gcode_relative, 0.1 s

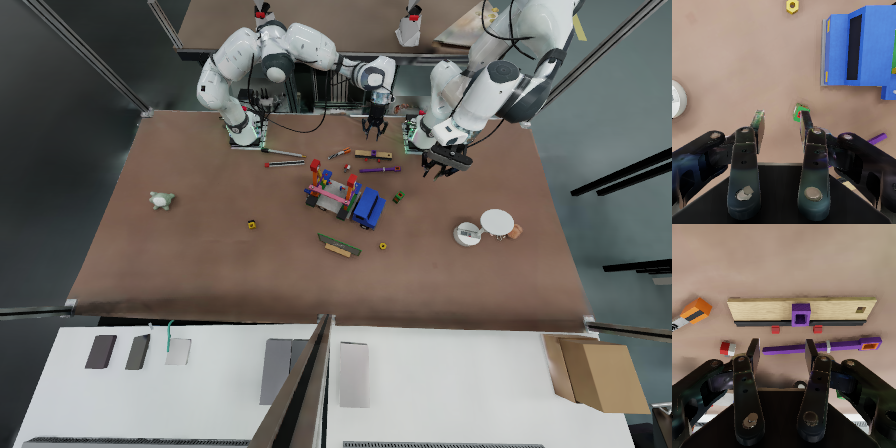R 64 210 99, 50 -6 -86, 10 99 -1, 48. L 452 368 365, 19 -8 -98, -42 -91 0, 32. Camera 877 25 1053, -31 0 -95, -2 100 0

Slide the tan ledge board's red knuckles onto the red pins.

T1 G91 G1 X0.9 Y0.9 Z-5.4 A0.0 B0.0 C0.2 S47.6
